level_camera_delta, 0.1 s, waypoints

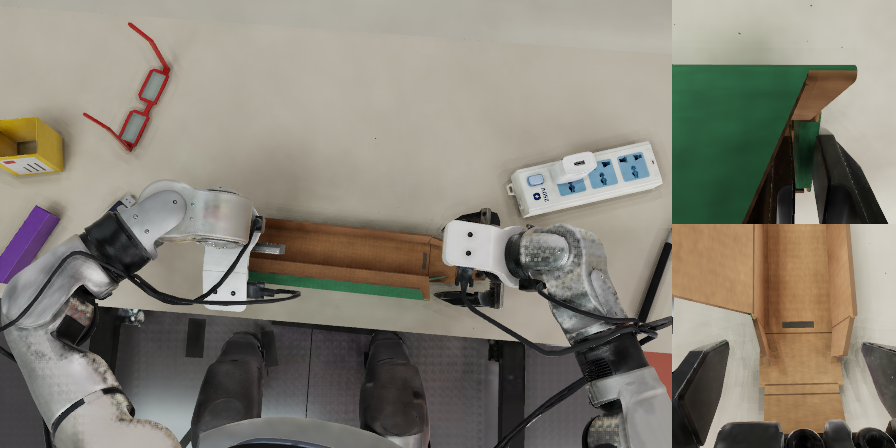R 135 820 112, -61 79 6, 11 1 99, 74. L -115 827 141, 2 100 6, -99 1 11, 9. Camera 852, 0 98 19, 100 0 0

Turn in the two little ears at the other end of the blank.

R500503499499501500501 L499501501500501501491
